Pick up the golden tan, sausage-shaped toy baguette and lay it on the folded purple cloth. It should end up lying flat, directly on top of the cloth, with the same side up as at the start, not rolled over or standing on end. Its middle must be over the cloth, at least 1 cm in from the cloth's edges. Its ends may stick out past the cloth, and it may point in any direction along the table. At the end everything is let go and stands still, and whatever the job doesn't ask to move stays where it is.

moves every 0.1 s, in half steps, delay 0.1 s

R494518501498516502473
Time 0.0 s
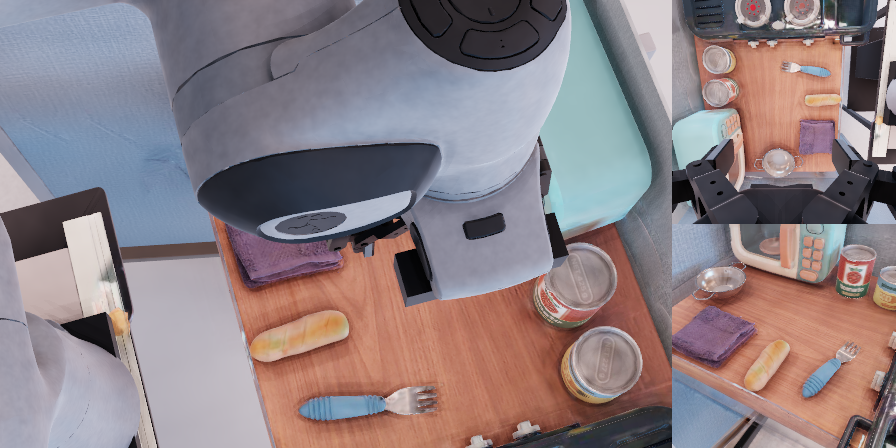C572 R514684309501600502403502475085e398605278

R488534499495532503473
R481554502493536505477
R483558503493536505486
R481560502493536505500
R483558503493534503500
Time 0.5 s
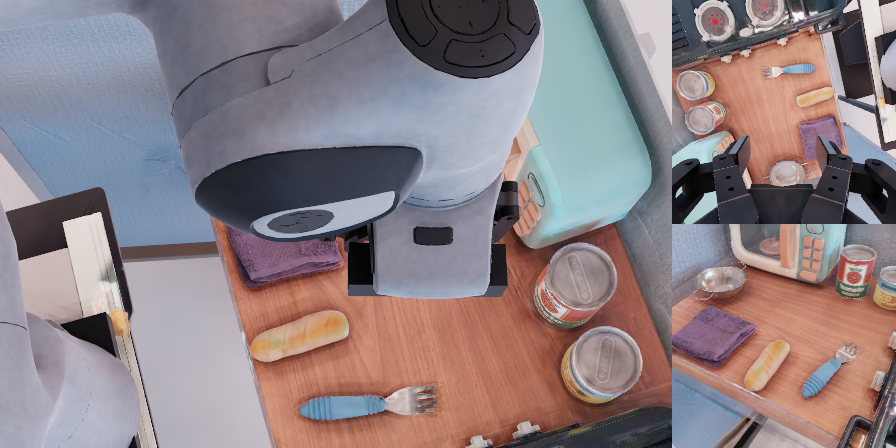C572 R510695309497600497400497504058e398604281

R481558502493534503500
R481560502493536503500
R481560502493536505500
R483560503493536503500
R483558503493536503500
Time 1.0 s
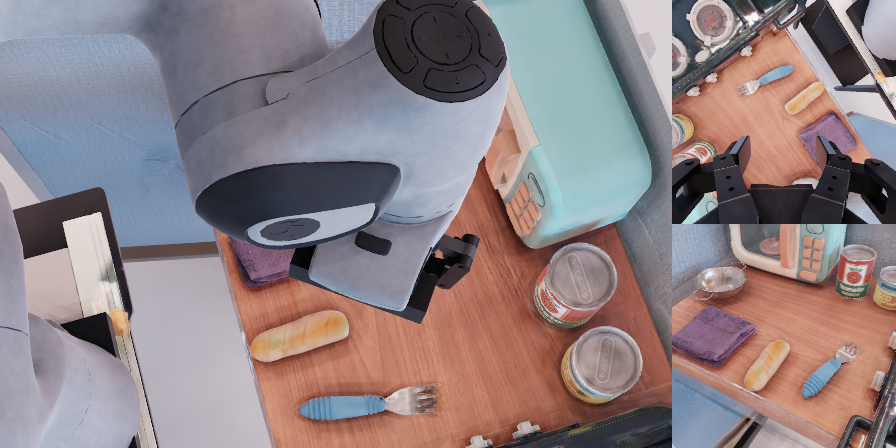C572 R504712309491599492409495541058e403602287

R482560500493534503500
R482560500493534505500
R484560501493536505500
R484560501495536505500
R484560501495536503500
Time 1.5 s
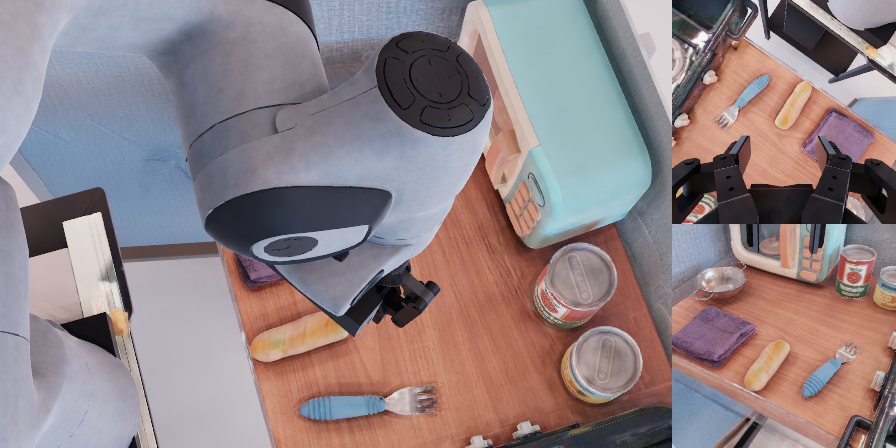C572 R498728309483598490428495569058e413599292

R484560501493536503500
R484556501493532503500
R491534502496518501500
R496528499498516502500
R494526499496518501500
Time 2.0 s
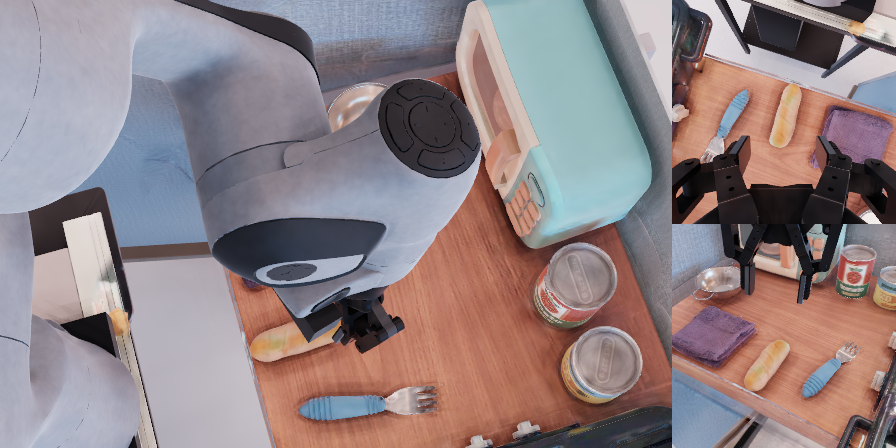C572 R495739309479597490447497584058e424597295

R492534500497516504500
R494526501498514502500
R498514500498510500500
R498512500498510500500
R496514499498512502500
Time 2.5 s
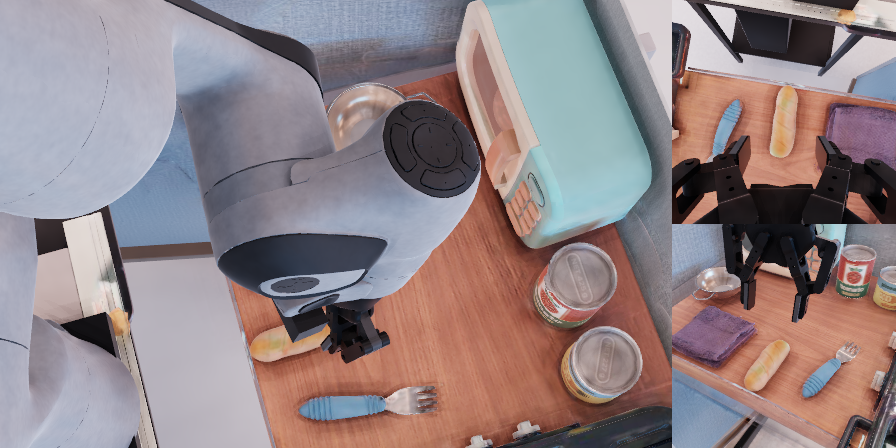C572 R493745308476597491459498591058e432597296

R496516499498514502500
R500516502498514502500
R498514502498512502500
R500510502498508502500
R502504500
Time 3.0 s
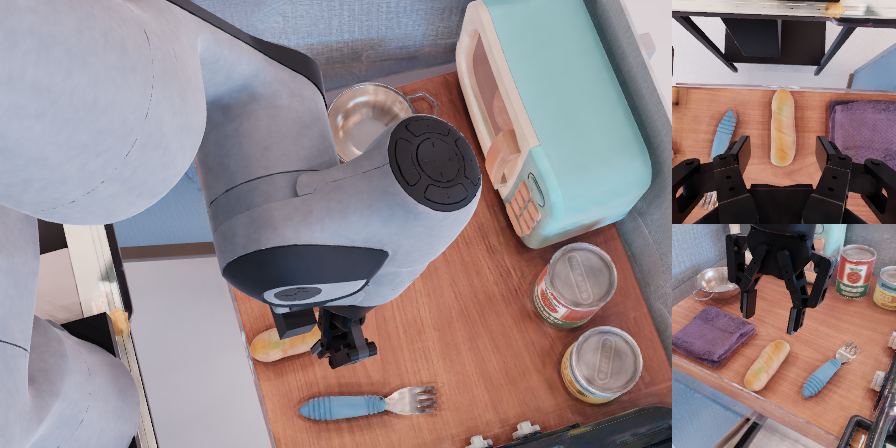C572 R492749308473596492470499595058e437597296

hold
hold
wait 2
R498526500
R496546499
R496554499
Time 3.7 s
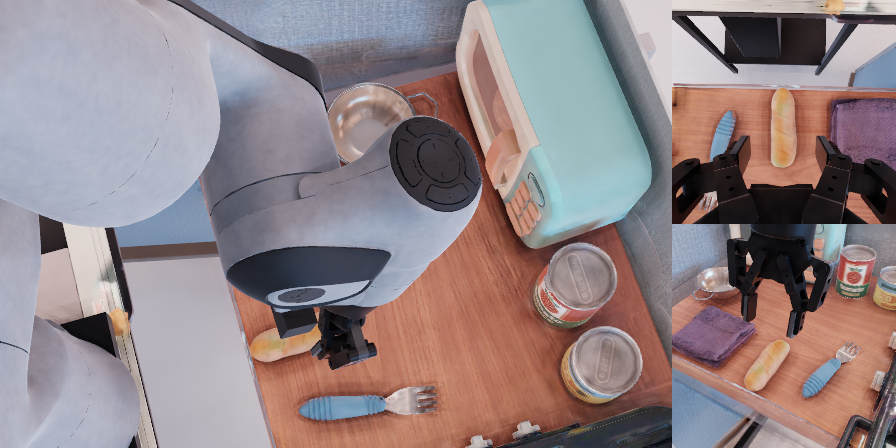C572 R492753308473596492470500595058e441597295

R498532498
R498520498
R496520497
R495524497
R495518497
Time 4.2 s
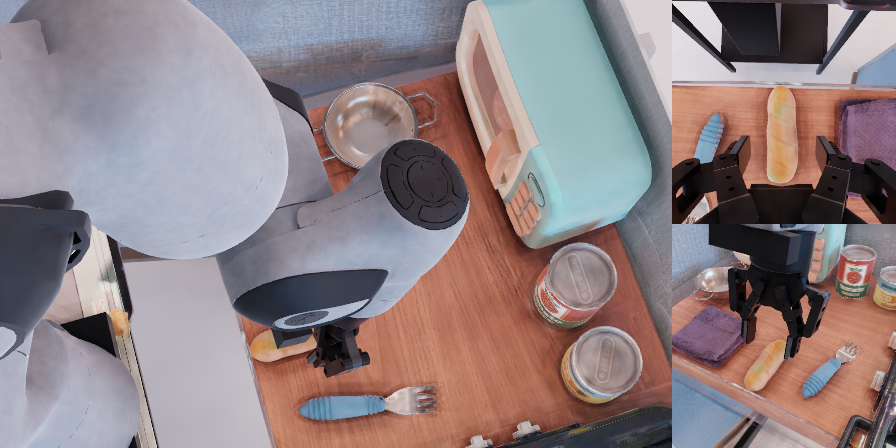C572 R491761308473596492470500595058e454599294

R496510497
R496510497
R496514497
R496516497
R496512499
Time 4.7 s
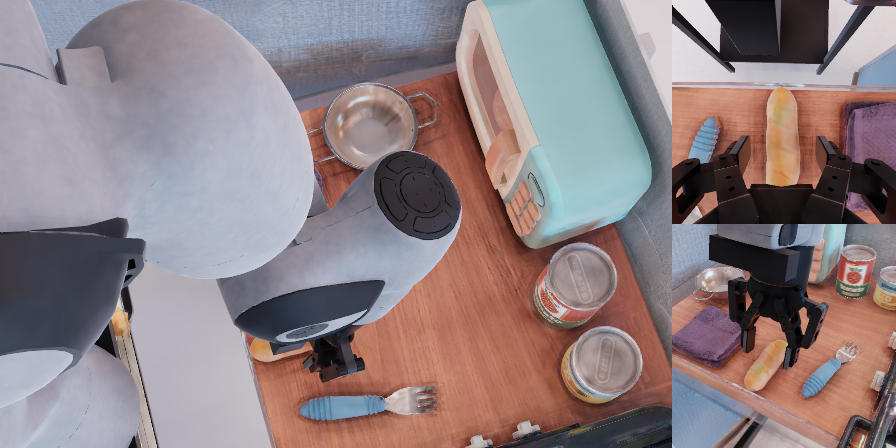C572 R490764307473596492470500595058e459600293

R498506498
hold
hold
hold
hold
R500498500500500500460
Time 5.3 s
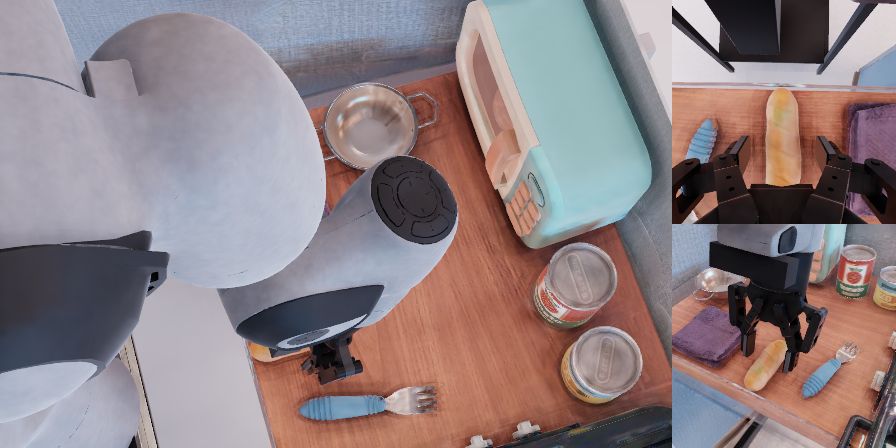C572 R490764307473596492470500595058e461601292

R500498500500500500460
R500498500500500500460
R500498500500500500460
R500498500500500500466
R498498500502500500470
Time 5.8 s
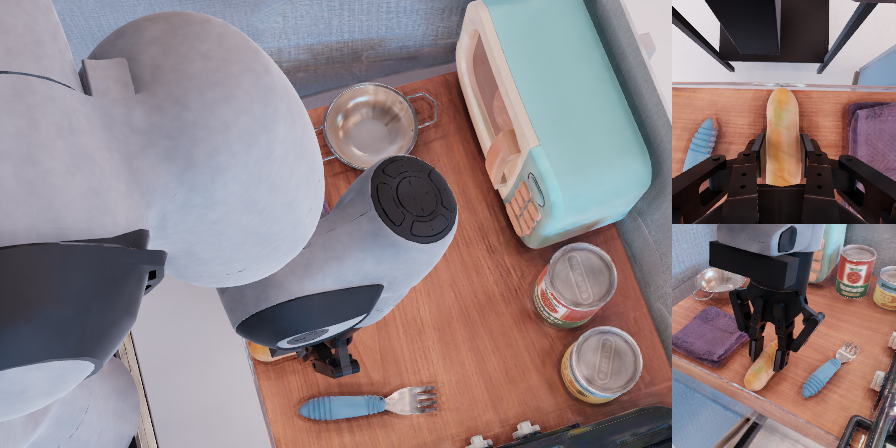C572 R490764307473596492470500595030e460601293

R500496500502500500470
R500496500500500500470
R500486500
R500476500
R498454508
